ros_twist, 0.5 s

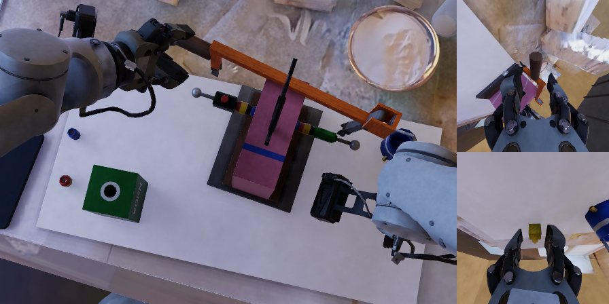R 369 -199 35, 1 -21 -98, 100 1 1, 47. L 472 194 148, 62 -41 -66, 71 -6 70, 45. Camera 222 25 864, 18 7 -98, 36 -93 0

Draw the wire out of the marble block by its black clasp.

right_twist: {linear: {x: 0.000, y: 0.000, z: 0.000}, angular: {x: 0.00, y: 0.00, z: 0.00}}
right_gripper: {position: 0.048}
left_twist: {linear: {x: -0.077, y: -0.099, z: -0.078}, angular: {x: -0.12, y: 0.59, z: 0.10}}
left_gripper: {position: 0.046}
